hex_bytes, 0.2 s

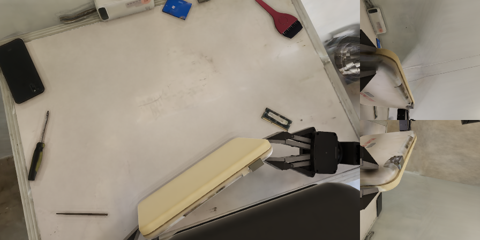R 170 610 110, -99 -14 2, 5 -20 98, 27. L -61 610 -48, 35 -14 93, 93 19 -32, 26. Camera 756, 0 96 27, 100 0 0

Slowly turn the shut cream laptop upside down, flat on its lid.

80483082C8B380B7F29BA8017CC82D755802810A9D
